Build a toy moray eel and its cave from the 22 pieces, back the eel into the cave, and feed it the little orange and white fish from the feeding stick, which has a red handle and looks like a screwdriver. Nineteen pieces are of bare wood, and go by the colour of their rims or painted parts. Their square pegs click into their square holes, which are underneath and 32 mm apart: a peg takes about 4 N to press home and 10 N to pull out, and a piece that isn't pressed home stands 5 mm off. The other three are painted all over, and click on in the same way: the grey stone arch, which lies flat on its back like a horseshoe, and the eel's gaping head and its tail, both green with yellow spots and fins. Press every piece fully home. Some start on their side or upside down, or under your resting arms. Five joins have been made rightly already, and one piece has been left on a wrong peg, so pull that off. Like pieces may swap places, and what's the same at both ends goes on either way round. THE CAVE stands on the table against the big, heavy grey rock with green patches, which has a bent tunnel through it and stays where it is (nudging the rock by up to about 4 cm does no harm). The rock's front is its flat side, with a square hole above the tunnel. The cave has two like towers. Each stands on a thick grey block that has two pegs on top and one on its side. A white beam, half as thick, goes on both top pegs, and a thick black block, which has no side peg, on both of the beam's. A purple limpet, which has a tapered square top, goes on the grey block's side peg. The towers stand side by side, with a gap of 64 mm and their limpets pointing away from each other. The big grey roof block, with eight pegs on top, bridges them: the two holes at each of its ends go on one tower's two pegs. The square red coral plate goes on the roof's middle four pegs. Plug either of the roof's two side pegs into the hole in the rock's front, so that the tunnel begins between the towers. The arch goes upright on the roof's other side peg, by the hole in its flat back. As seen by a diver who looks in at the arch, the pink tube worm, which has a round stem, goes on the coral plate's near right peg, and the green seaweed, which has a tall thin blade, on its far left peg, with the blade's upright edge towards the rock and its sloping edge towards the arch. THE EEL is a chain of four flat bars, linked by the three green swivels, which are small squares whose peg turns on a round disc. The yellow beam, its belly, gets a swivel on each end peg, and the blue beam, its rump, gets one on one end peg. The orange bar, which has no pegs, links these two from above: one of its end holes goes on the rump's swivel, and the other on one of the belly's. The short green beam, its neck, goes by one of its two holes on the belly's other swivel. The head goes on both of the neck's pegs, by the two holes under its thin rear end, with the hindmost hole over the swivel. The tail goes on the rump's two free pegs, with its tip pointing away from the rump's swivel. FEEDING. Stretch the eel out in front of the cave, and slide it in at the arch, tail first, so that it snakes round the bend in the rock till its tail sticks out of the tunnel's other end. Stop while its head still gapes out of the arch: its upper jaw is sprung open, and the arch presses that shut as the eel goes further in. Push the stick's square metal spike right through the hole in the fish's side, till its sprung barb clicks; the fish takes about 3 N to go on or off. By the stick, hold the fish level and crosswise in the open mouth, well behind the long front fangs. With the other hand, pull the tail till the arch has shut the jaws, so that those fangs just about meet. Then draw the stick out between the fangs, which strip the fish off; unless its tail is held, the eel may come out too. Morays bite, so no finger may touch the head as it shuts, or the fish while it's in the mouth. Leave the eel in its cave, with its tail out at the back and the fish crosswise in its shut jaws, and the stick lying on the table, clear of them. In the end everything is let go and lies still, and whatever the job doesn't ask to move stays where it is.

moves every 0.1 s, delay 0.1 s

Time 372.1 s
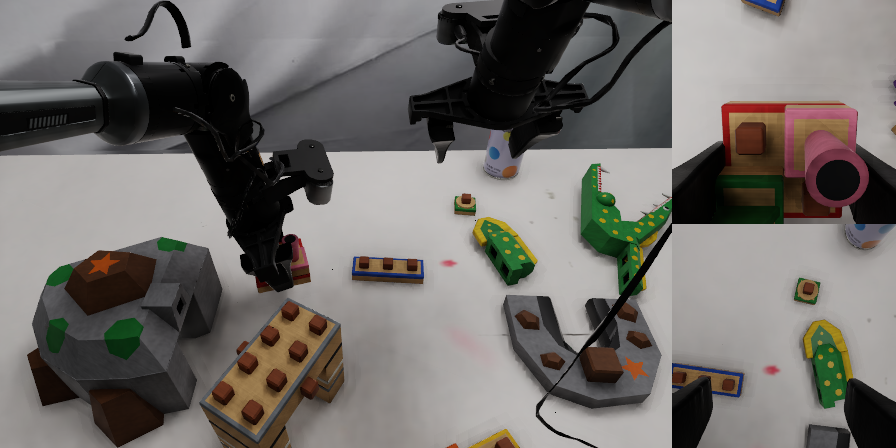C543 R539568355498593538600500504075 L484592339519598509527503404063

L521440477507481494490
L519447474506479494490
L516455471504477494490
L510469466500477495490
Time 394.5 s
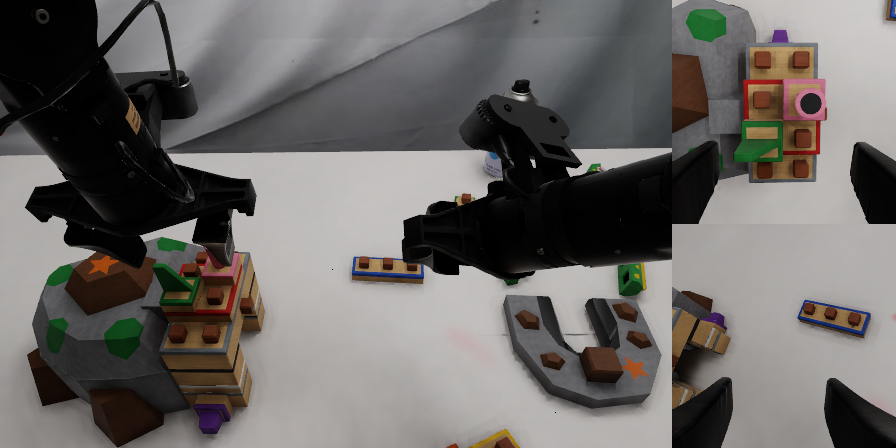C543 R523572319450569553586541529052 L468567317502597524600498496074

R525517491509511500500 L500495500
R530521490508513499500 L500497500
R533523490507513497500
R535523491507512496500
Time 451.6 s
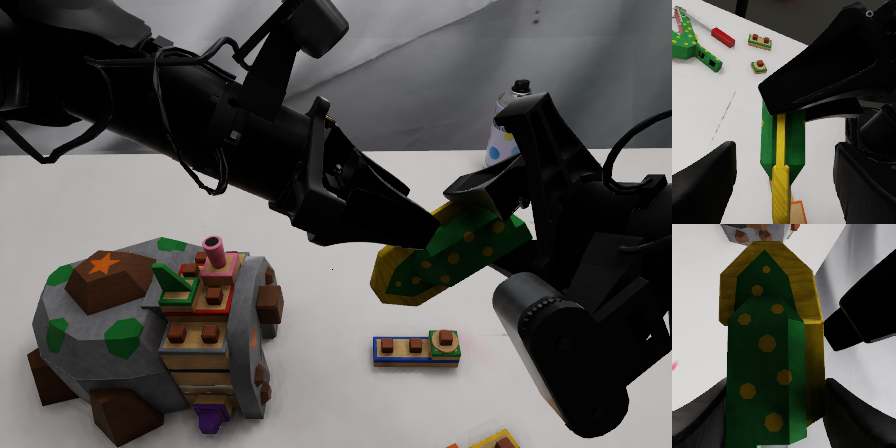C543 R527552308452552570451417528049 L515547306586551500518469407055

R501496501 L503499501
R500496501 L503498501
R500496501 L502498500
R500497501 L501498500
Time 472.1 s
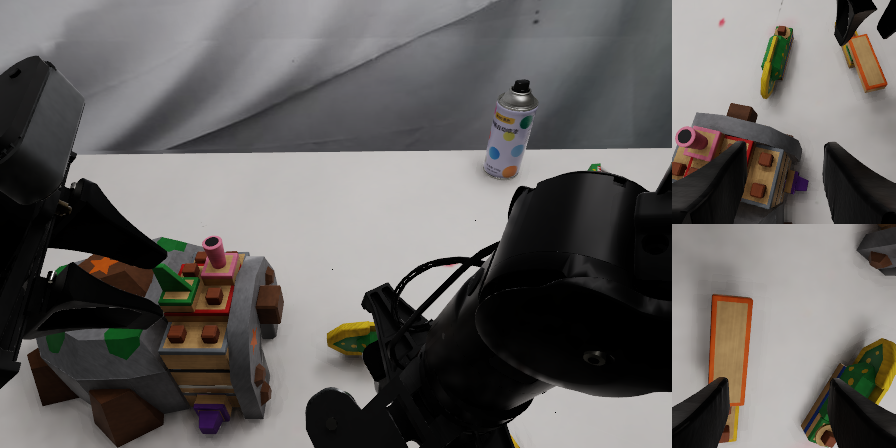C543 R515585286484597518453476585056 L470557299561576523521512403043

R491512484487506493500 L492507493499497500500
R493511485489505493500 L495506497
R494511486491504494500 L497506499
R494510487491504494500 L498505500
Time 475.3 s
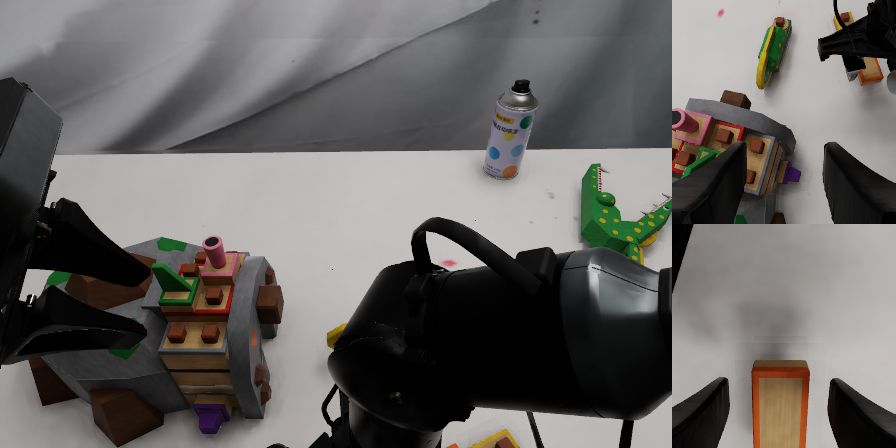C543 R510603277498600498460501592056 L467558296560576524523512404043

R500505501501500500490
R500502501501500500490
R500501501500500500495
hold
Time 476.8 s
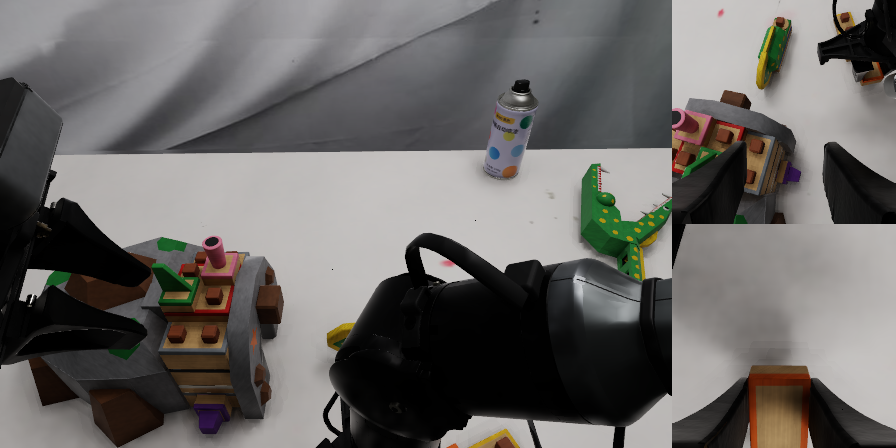C543 R510604277498600498461501592031 L467558296560576524523512404043

R500500500500500500489
R500500500500500500489
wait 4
R500490500
R500480500
R501463505500501501490
R502449509500503501490
R501444523501506503490
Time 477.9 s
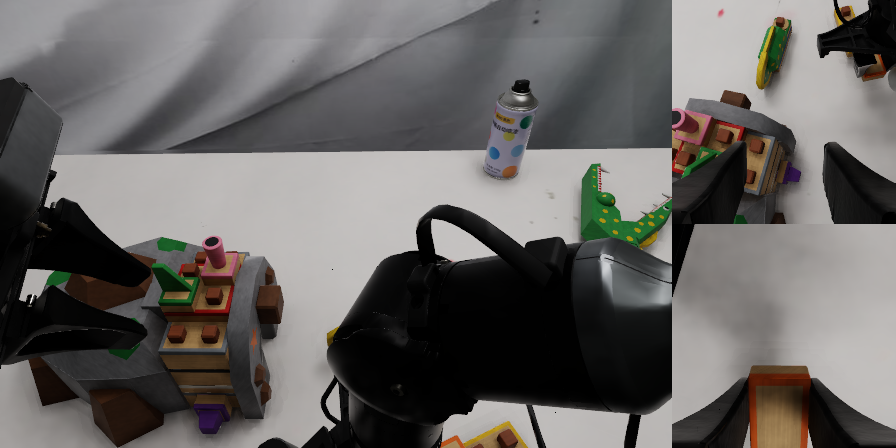C543 R510598278498600499461501592031 L467558296560576524523512404043

R500445536503509504490
R499456542504509506490
R499466541505509507490
R499473540505508507490
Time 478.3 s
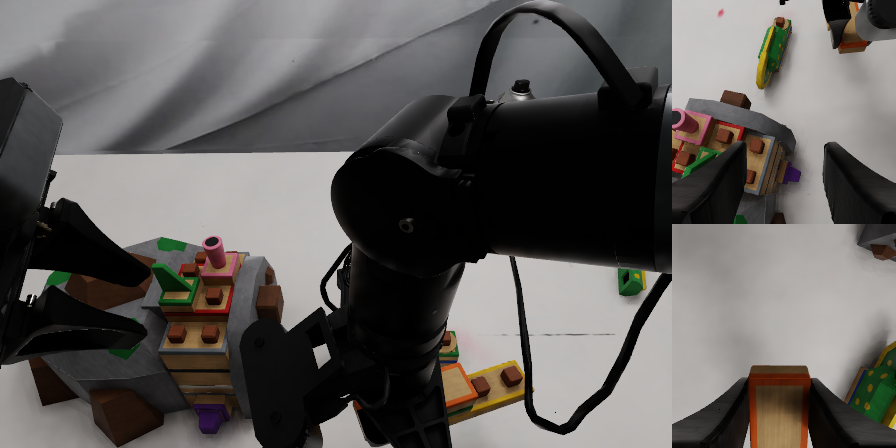C543 R509583290493600503471495596031 L467558296560576524523512404043

R499482527503505505490
R505489528502505503490
R511495531501507501490
R515496538501509501490
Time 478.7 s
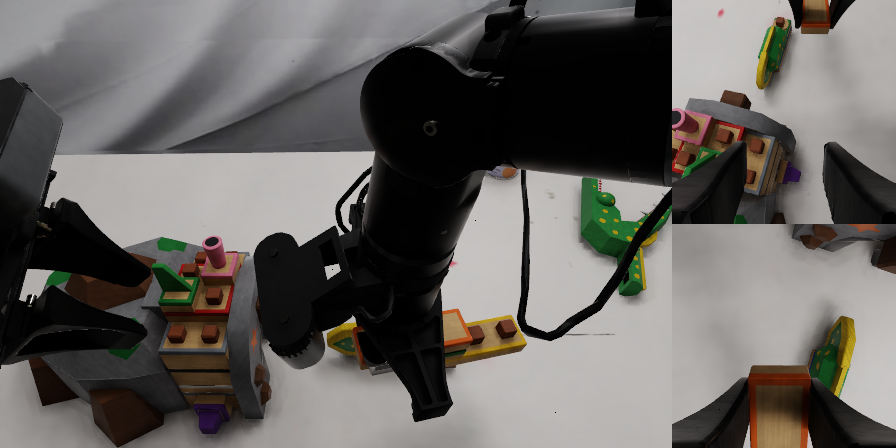C543 R509578301488599508479489597031 L467558296560576524524512404043

R521504534499510499490
R526512528496509497490
R529519523494509496490
R520513514496506497490
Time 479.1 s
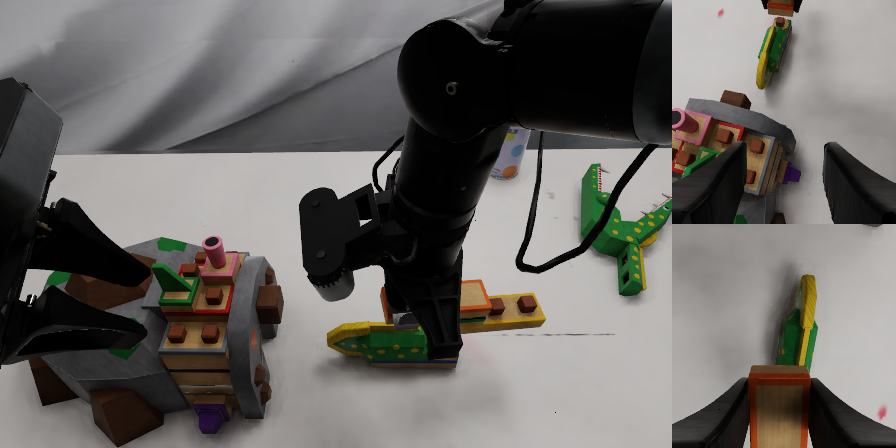C543 R517581312491599508490491599031 L467558296560576524524512404043

R520517509495505497490
R522522506493505496490
R524527504492505495490
R520522502493504496490
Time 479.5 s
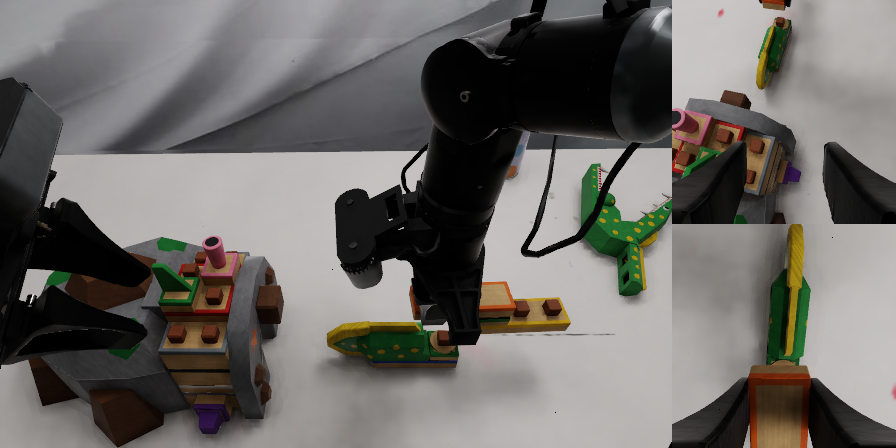C543 R524587315496600504497496600031 L467558296560576524524512404043

R513520502496503498490
R507518503
R504518504
R503516504499501501490
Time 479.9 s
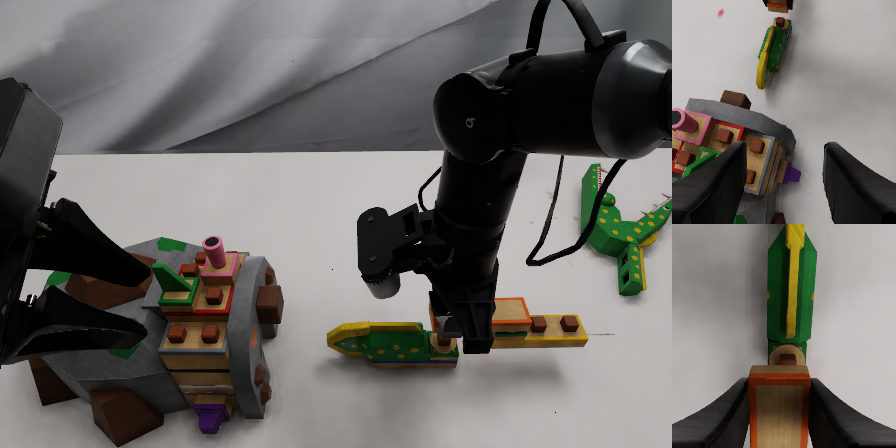C543 R528593316499600499501501600031 L467558296560576524524512404043

R503513504
R503510503
R501509502
R500510500
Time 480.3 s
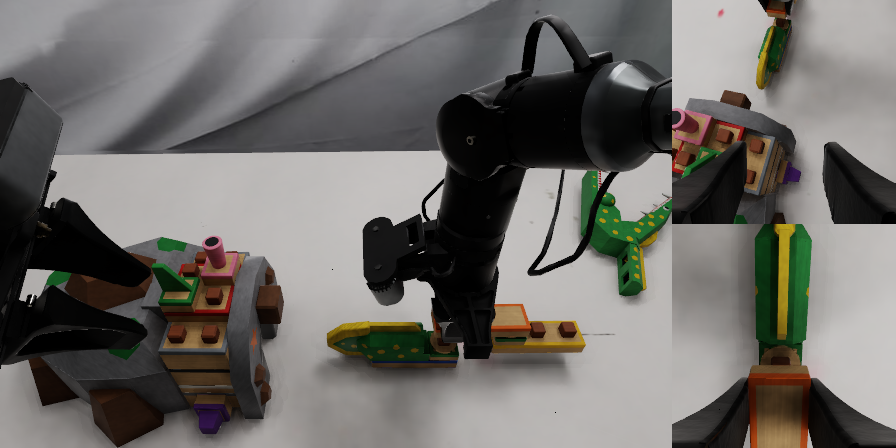C543 R529597317499600499502501600031 L467558296560576524524512404043

R499510500
R499509499
R500506499
R500504499
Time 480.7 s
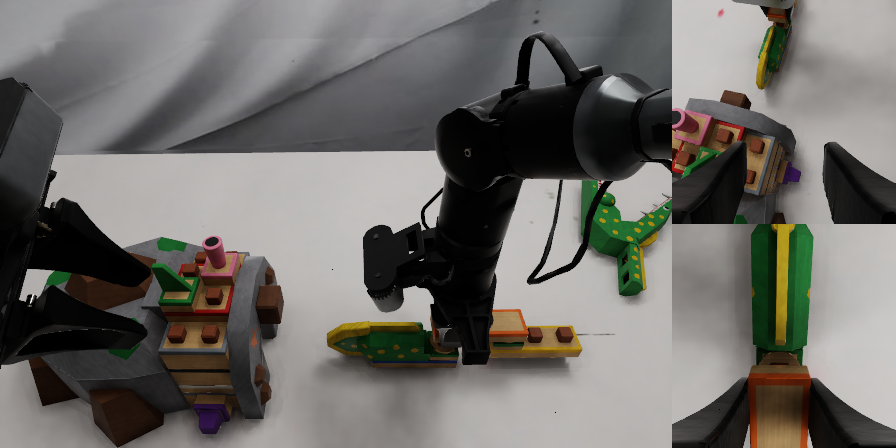C543 R529600318499600499502501600031 L467558296560576524524512404043

R500502500
hold
hold
hold
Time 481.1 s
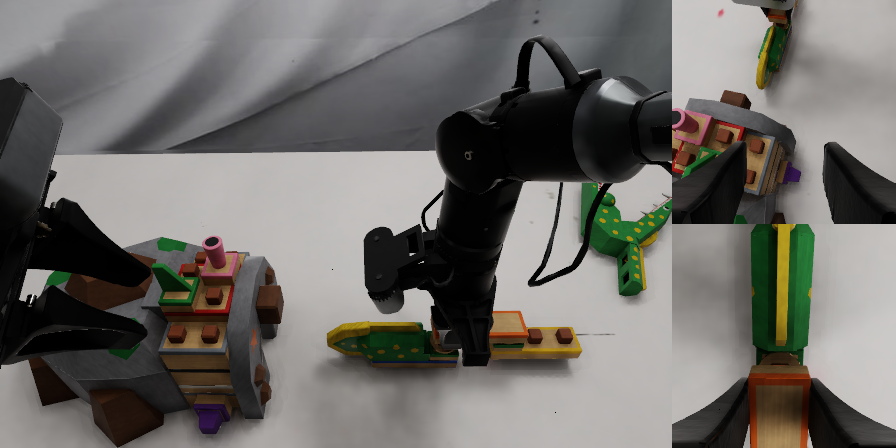C543 R530600318498600499502501600031 L467558296560576524524512404043

hold
hold
hold
hold
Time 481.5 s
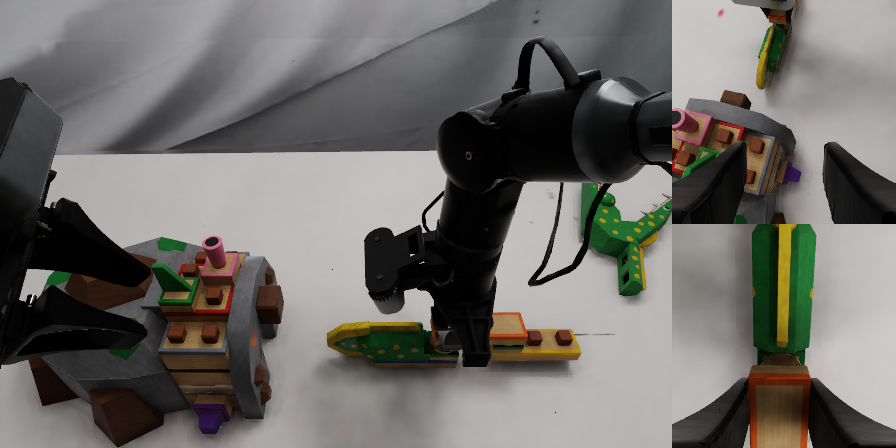C543 R529601317498600498502502600031 L467558296560576524524512404043

hold
R499501500
R500503500500501500490
R500503500
R500503500
R500503500
R500503499
R500503499
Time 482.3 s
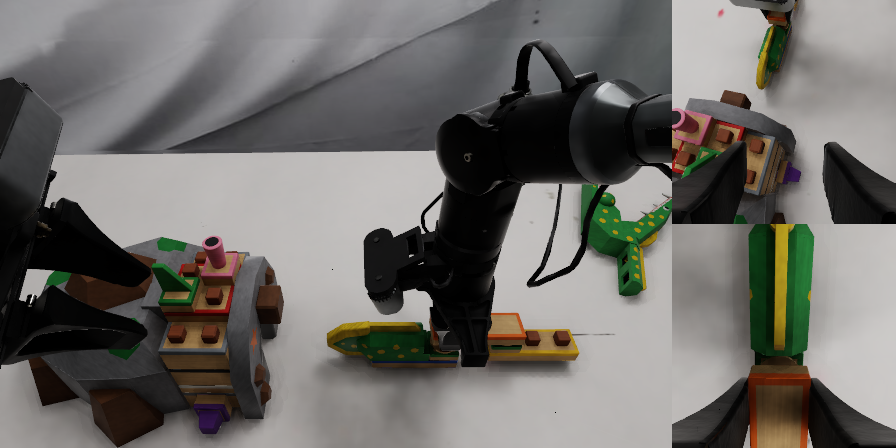C543 R529601318498600499502501600031 L467558296560576524524512404043

R500504499
R500504499
R501504498
R501504498
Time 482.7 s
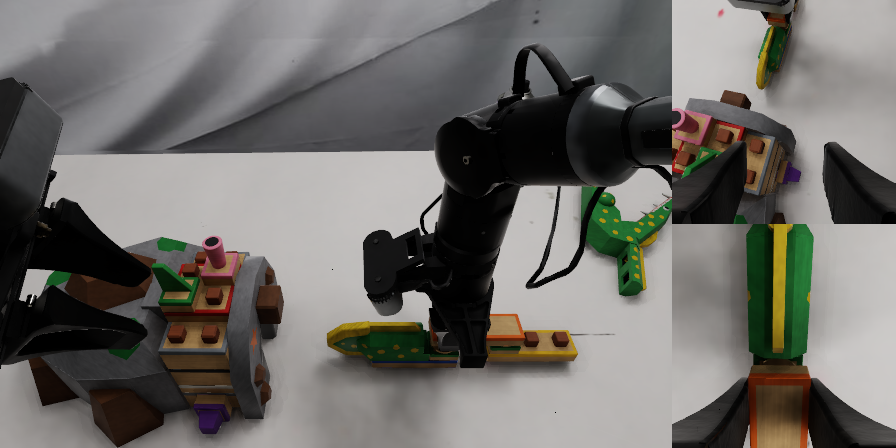C543 R529602318498600499502501600031 L467558296560576524524512404043

R501505498
R500505499
R500505499
R500504499
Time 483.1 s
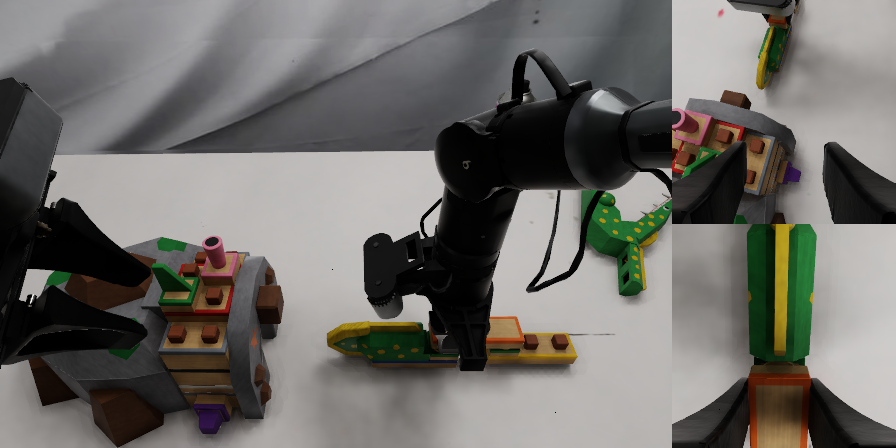C543 R529603318498600499502501600031 L467558296560576524524512404043

R501503499
R501502499
R501502499
R501502499
R500502499
R500502499
R501501499
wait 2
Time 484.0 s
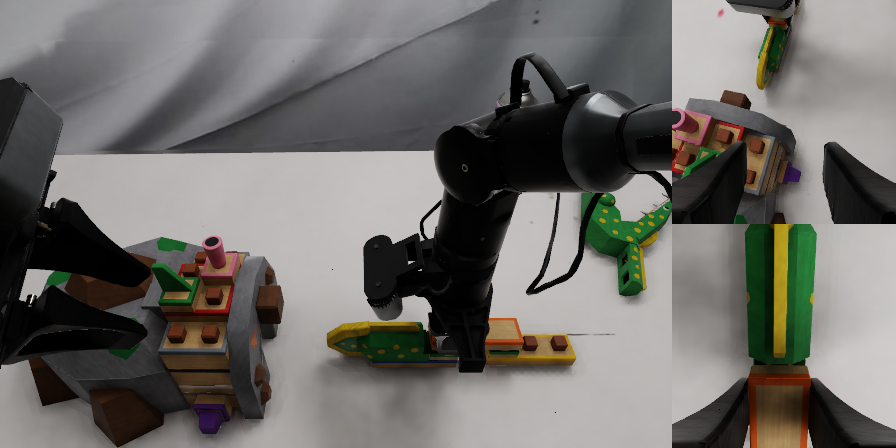C543 R529603318498600499502501600031 L467558296560576524524512404043

hold
R502506496498500499490
R504511494497500498490
R505514492496500497490
R505516491495500496490
R505514492495500497490
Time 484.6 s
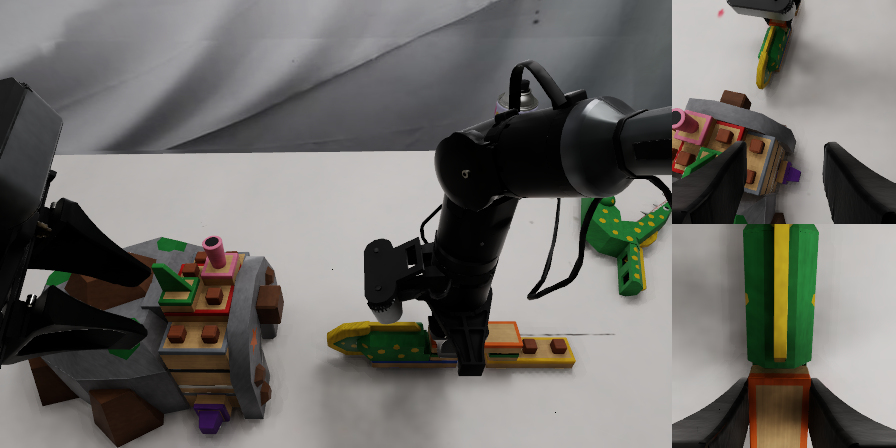C543 R529605318497600499503501600031 L467558296560576524524512404043

R504513492495500497490
R504513492495500497490
R505512492495499497490
R502507496498500498490
R500501500500500500490
R500499501
R499498500500500500490
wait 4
R500499500500500500514
R500499500500500500513
R500499501501499500509
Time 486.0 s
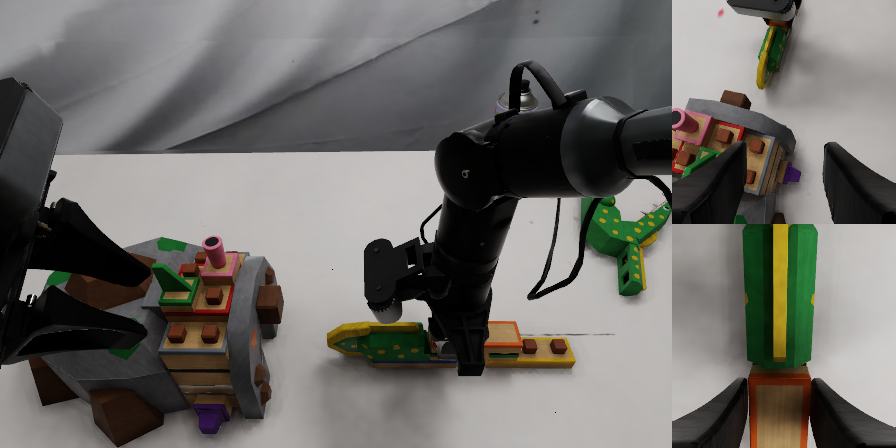C543 R529605318497600499503501600039 L467558296560576524524512404043

hold
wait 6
R501489500
R501479500500501500500
R512476508500506500500
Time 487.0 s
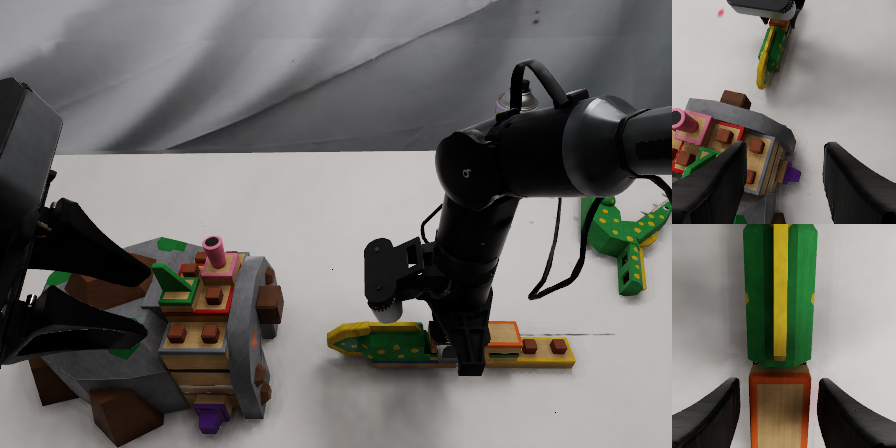C543 R529604318497600499503501600043 L467558296560576524524512404043

R523476516499511500500
R526481518500512500500
R531488519500514500500
R534494519500516500500
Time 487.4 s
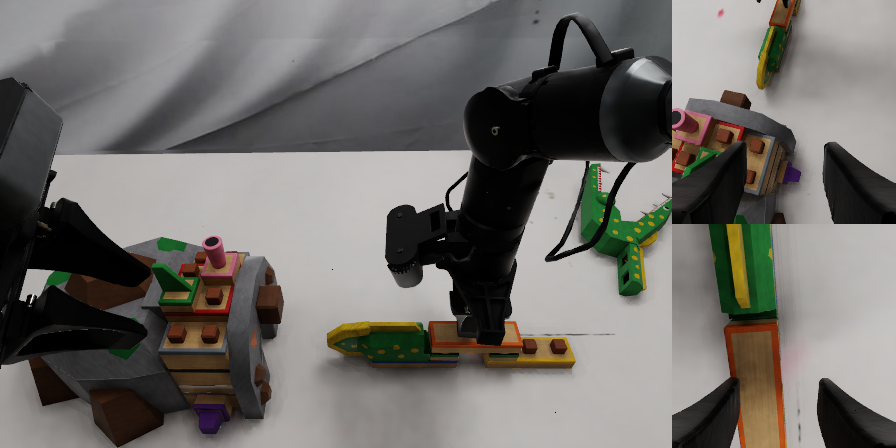C543 R536598322498600499512501599043 L467558296560576524524512404043

R536497521500517500500
R538498520500518501512
R539499519499517501512
R540501517499517500505
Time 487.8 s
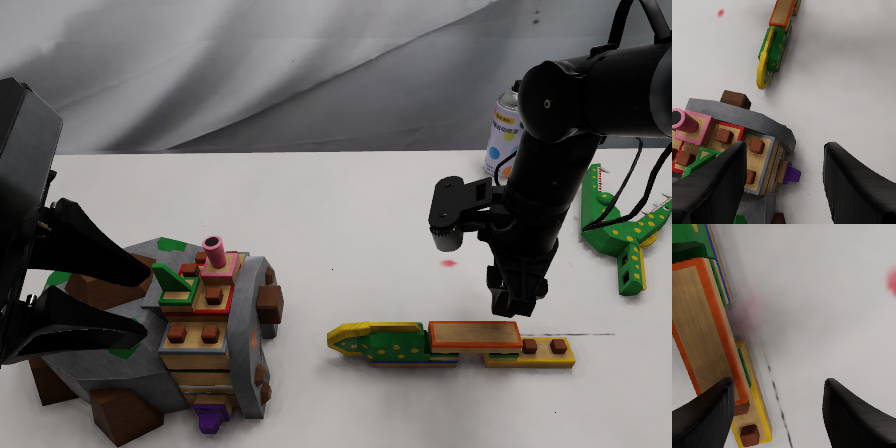C543 R549597329497600500532500595055 L467558296560576524524512404043

R540502515499517500500
R541502513499518501500
R541502512499518501500
R542502510499518501500
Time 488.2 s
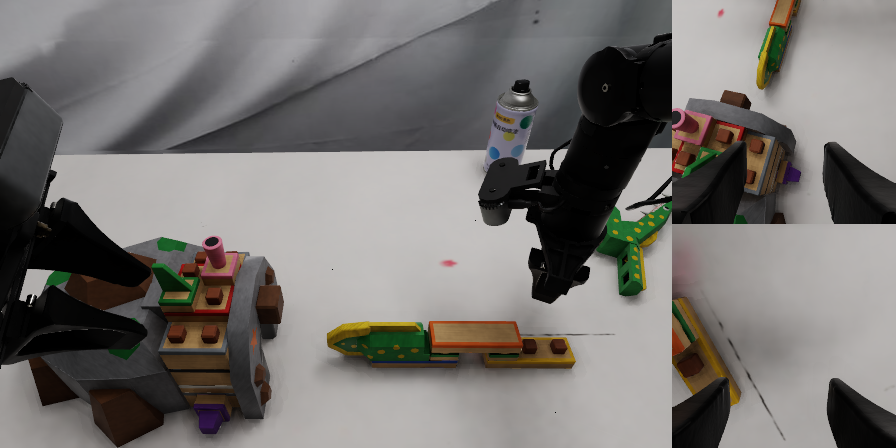C543 R561597333498600501547500588055 L467558296560576524524512404043

R542502508499518501500
R542502507499518501500
R542502505499518501500
R543502504499518501500
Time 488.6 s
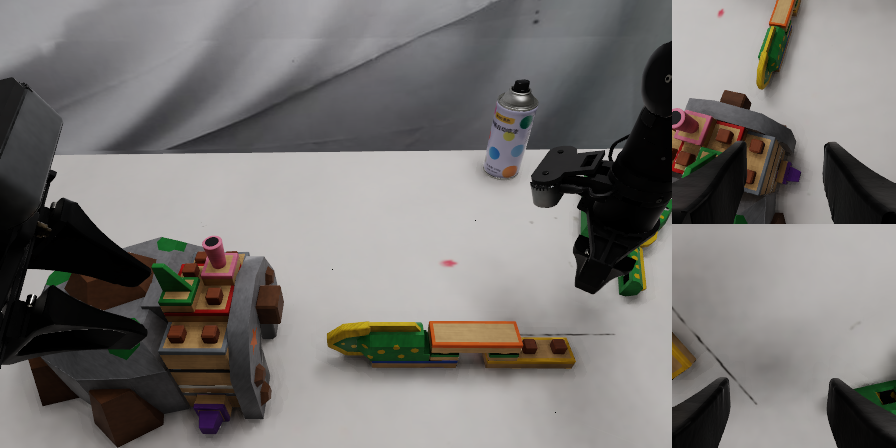C543 R577598336498600501564500577055 L467558296560576524524512404043

R543502502499518501500
R528501502499512501500
R528501500499512501500
R533501498499514502500
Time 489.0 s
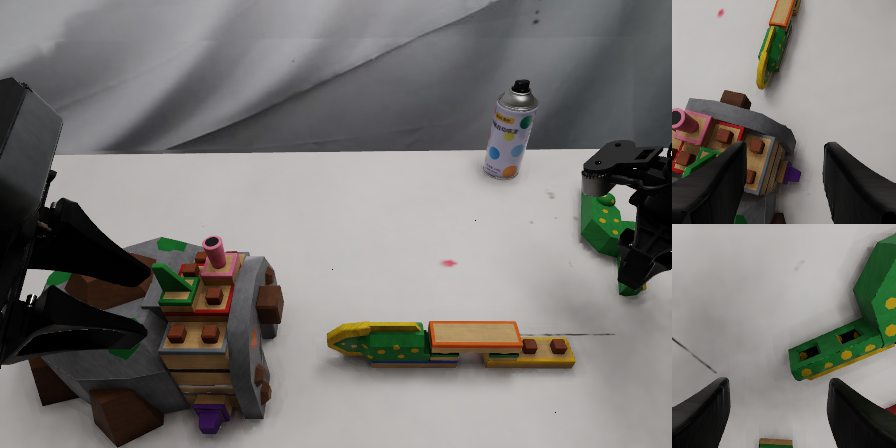C543 R588598336498600501575500567055 L467558296560576524524512404043

R541501497499517502500
R530501498499513501500
R529501496499512501500
R533501494499513501500
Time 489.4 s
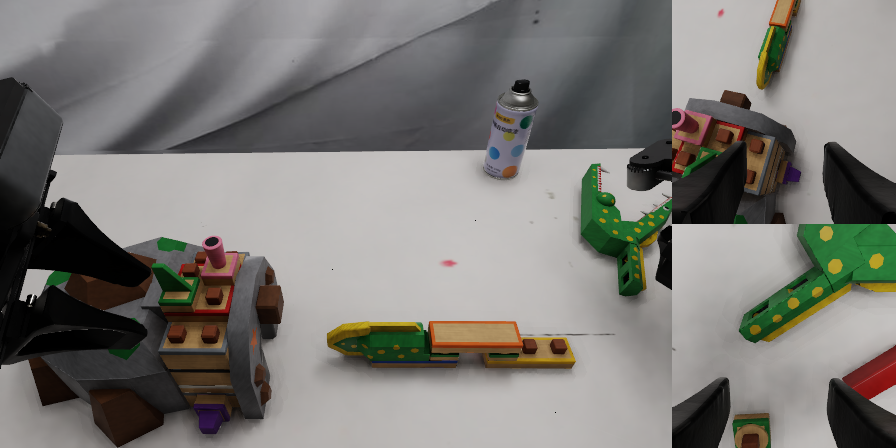C543 R599598335498600501583501555055 L467558296560576524524512404043

R540502492499516501500
R530501494500513501500
R530501493500513501500
R532501491500513501500
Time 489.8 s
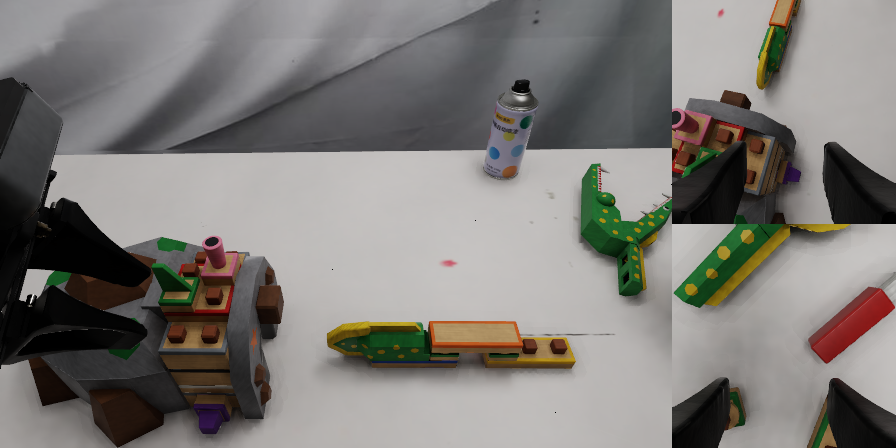C543 R610599333498600501590501543055 L467558296560576524524512404043

R536501490500515501500
R529501492500512501500
R524502493500511501500
R519503494500509501500
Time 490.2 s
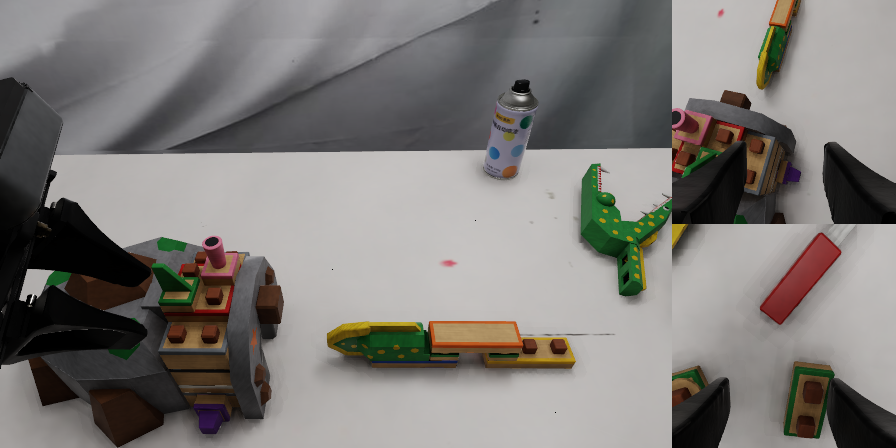C543 R620599330499600502595501531055 L467558296560576524524512404043

R518504494500509501500
R516503496500507501500
R514503497501506501500
R511502499501505501500
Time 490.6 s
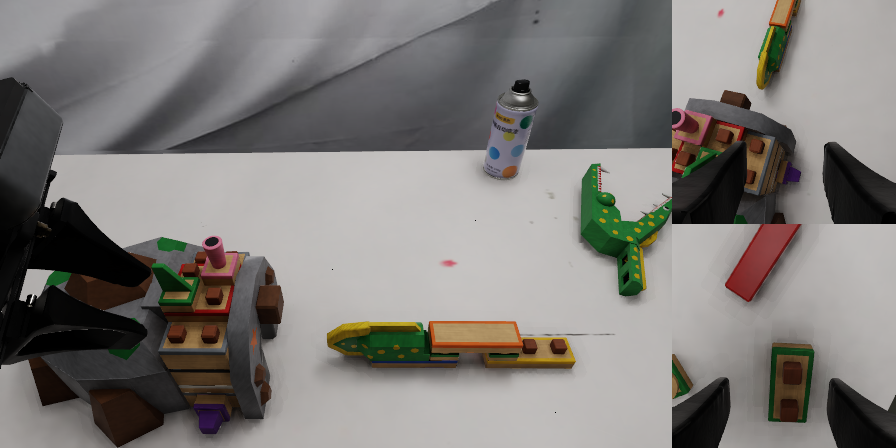C543 R625600327499600501597501524055 L467558296560576524524512404043

R507504501501504501500
R503507501
R502509502
R502511503
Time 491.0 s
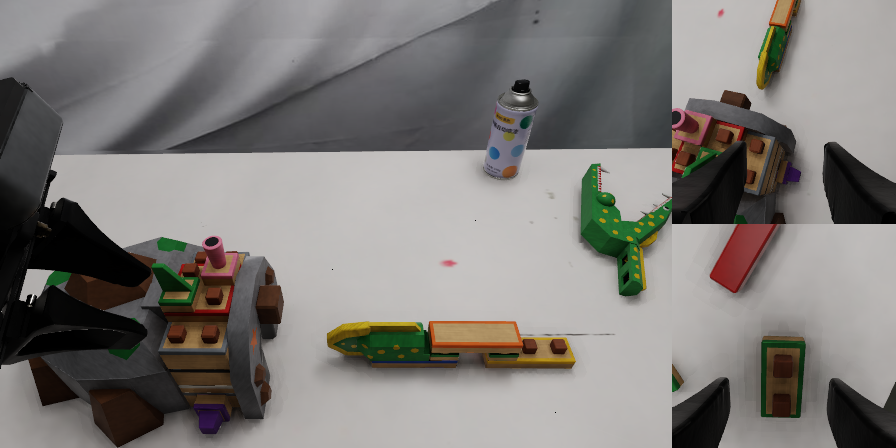C543 R627601326498600501598501522055 L467558296560576524524512404043

R501509501
R500507500
R500505500
R501504501
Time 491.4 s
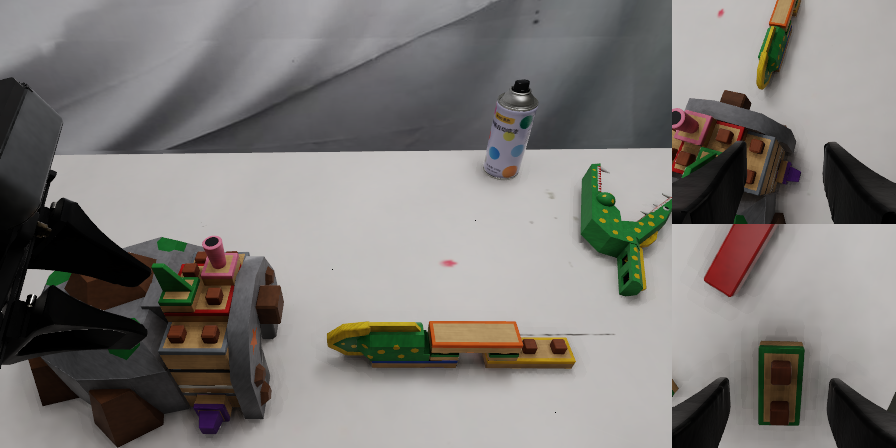C543 R627603327498600501598501521055 L467558296560576524524512404043

R501503501
R501503501
R501502501
hold
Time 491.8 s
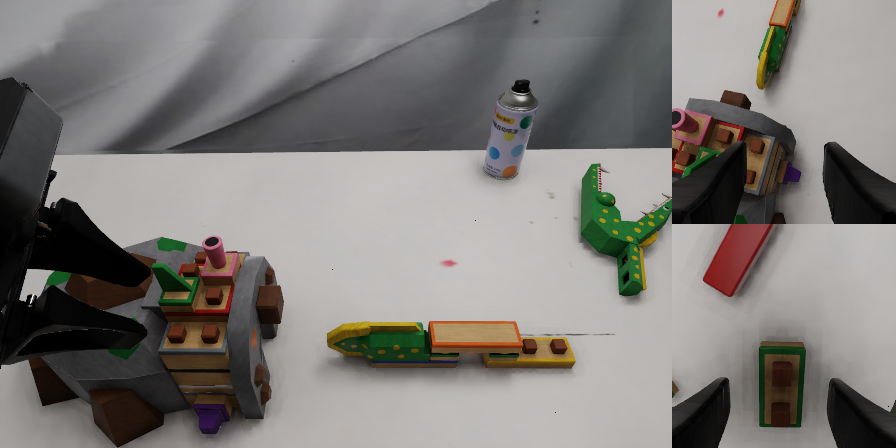C543 R627603326498600501598502520055 L467558296560576524524512404043

hold
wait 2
R501507501
R501513502
R501513501
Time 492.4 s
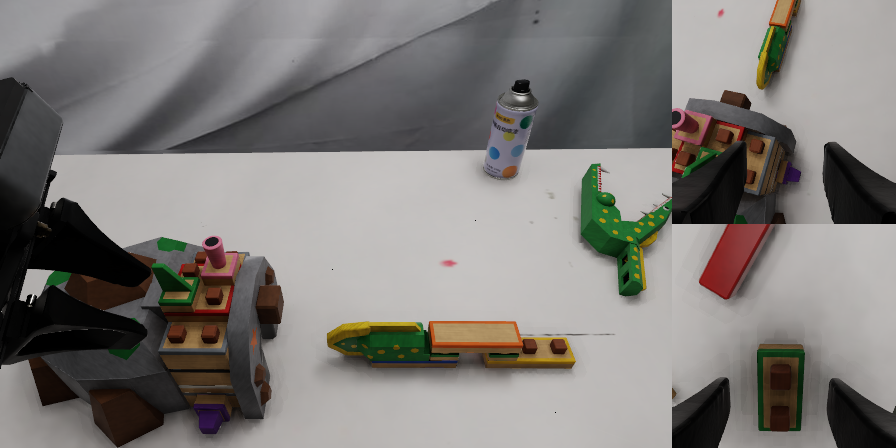C543 R628604327498600502598502520055 L467558296560576524524512404043

R499513499
R499513498
R498512498
R498511498
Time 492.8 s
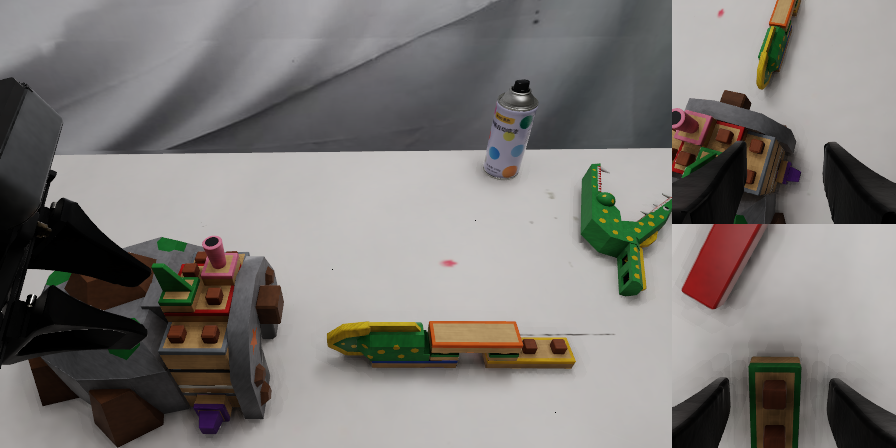C543 R628608328498600502598502520055 L467558296560576524524512404043

R498511498
R498511498
R498511498
R498507497499500500491
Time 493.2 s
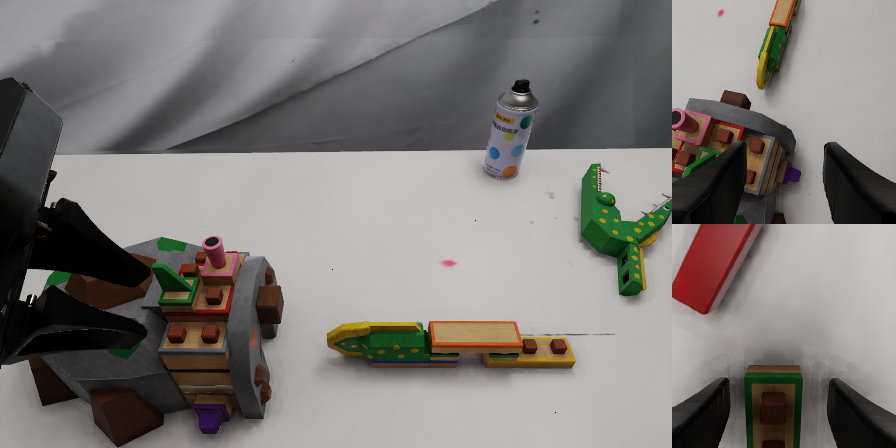C543 R628612328498600502598502519055 L467558296560576524524512404043

R498504497499500500491
R498502497499499500495
R498502497
R498502497
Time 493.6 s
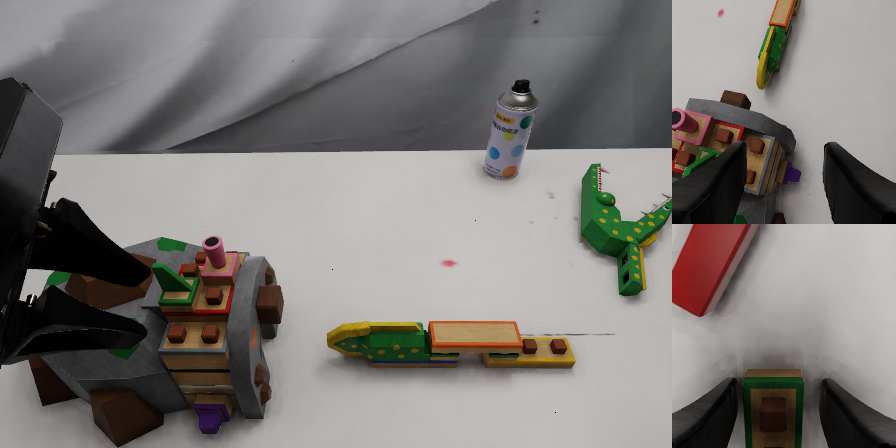C543 R628612328498600502598502519046 L467558296560576524524512404043

R498501498
R499501499499499500491
R499500500500500500491
hold
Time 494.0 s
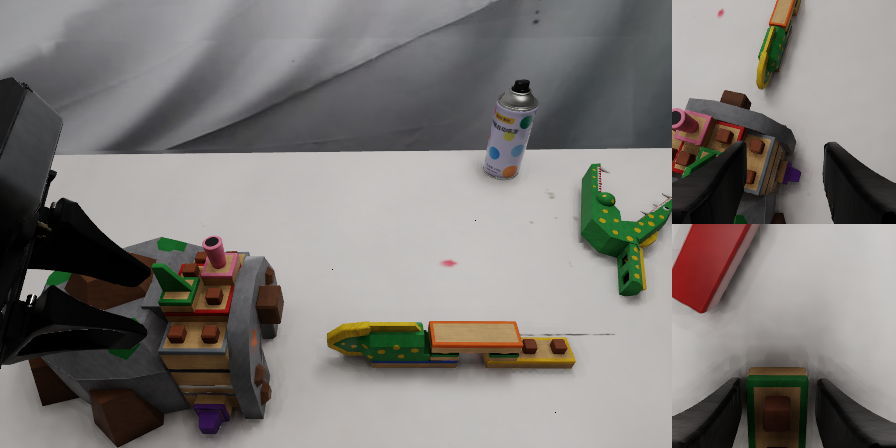C543 R628613327498600502598502519037 L467558296560576524524512404043

hold
hold
hold
R500500500500500500482
R500500500500500500482
